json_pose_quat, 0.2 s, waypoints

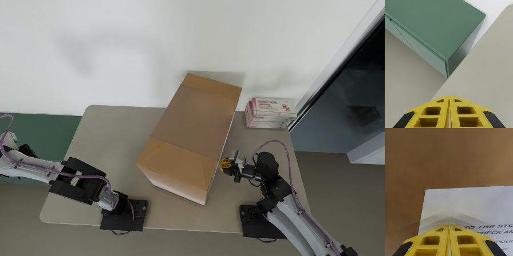R 159 -107 200, 33 91 -27, 94 -34 -1, 0. L 136 655 261, 51 41 -75, 64 -77 1, 0. Camera -128 6 938, 53 2 -85, 4 -100 1
{"right": {"position": [0.159, -0.107, 0.200], "rotation": [0.350, -0.653, -0.456, -0.494], "gripper": 0.000}, "left": {"position": [0.136, 0.655, 0.261], "rotation": [0.114, -0.880, -0.319, -0.333], "gripper": 0.000}}

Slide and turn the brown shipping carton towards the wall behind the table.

{"right": {"position": [0.140, -0.080, 0.223], "rotation": [0.379, -0.608, -0.462, -0.523]}}
